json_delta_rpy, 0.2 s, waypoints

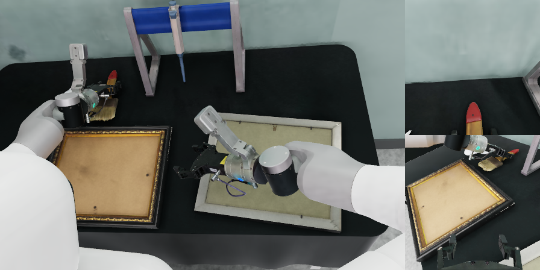R 385 -33 118, 32 82 -47, 86 -46 -21, 68. L 691 281 18, 81 0 -59, 1 -100 0, 55. Camera 11 -208 875, 50 17 -85, 9 -99 -14

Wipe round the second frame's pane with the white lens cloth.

{"right": {"position": {"x": 0.2, "y": -0.1, "z": 0.0}, "grip": 0.99}, "left": {"position": {"x": 0.3, "y": 0.2, "z": 3.1}, "rotation": {"roll": 0.0, "pitch": -0.2, "yaw": 0.0}, "grip": 0.83}}
